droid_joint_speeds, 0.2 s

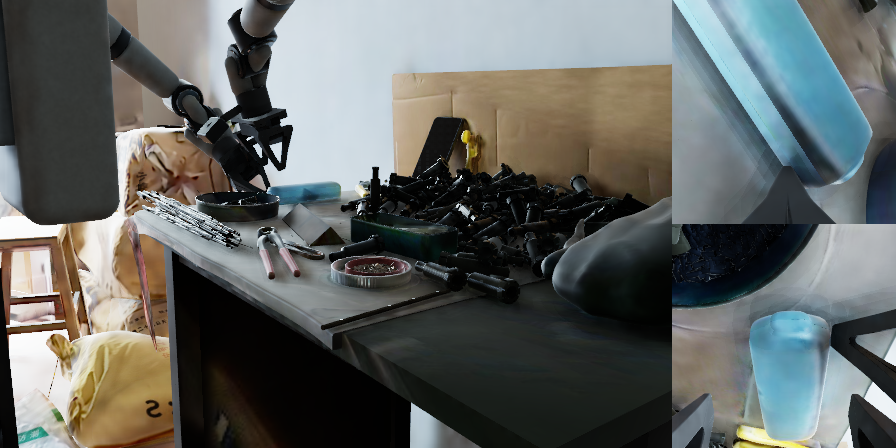R joints -54 -29 -83 -49 -51 -8 -69, 406 273 81, 30 1 -95, 3 100 2, 64. L joints -24 64 -43 -73 58 15 -60, 421 316 19, 27 -77 -58, -54 -62 57, 0. Camera -178 -750 210, 57 80 -20, 82 -58 0

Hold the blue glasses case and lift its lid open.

[0.06, -0.11, 0.03, 0.24, -0.12, -0.09, 0.10, 0.28, 0.00, 0.00, 0.00, 0.00, 0.00, 0.00, 0.00, 1.00]
